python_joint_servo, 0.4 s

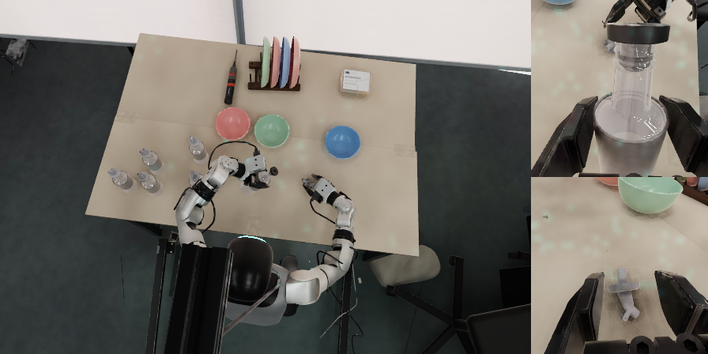R joints -41 -39 15 39 20 -7 52, 373 -142 46, 54 75 -38, 84 -53 13, 44. L joints -74 41 -38 17 -31 49 -62, 338 11 127, 5 -77 -64, -96 -21 19, 53. Camera -32 -43 1367, 29 4 -96, 15 -99 0
right.servo_j([-0.707, -0.677, 0.255, 0.674, 0.348, -0.122, 0.912])
right.gripper.move(0.044)
left.servo_j([-1.296, 0.721, -0.664, 0.289, -0.544, 0.856, -1.080])
left.gripper.move(0.053)

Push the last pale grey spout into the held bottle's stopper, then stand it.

right.servo_j([-0.744, -0.655, 0.296, 0.748, 0.303, -0.127, 0.918])
left.gripper.move(0.042)
